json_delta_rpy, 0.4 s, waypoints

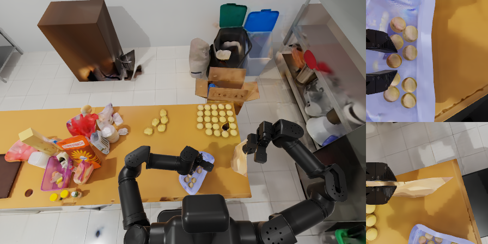R 393 -312 240, 0 0 -100, 27 96 0, 9. L 352 -5 37, -1 1 -100, -83 56 1, 37. Camera 53 54 1228, 49 0 -87, -4 -100 -2

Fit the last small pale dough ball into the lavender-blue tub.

{"right": {"position": {"x": 0.0, "y": 0.1, "z": 0.2}, "grip": 0.00}, "left": {"position": {"x": -10.8, "y": 42.8, "z": 68.4}, "rotation": {"roll": -0.5, "pitch": -0.1, "yaw": 0.1}, "grip": 0.50}}
